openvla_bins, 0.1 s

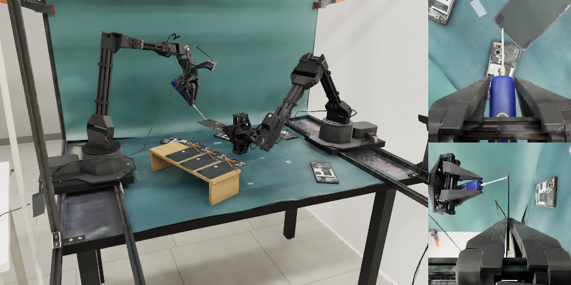R 50 -56 1336, -55 -30 78, 1 93 37, 2. L -88 -167 1437, 17 94 28, -21 31 -93, 27. Camera 553, 1 -93 -36

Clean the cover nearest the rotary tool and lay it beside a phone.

128 128 128 128 128 128 0 130 128 129 130 128 127 0
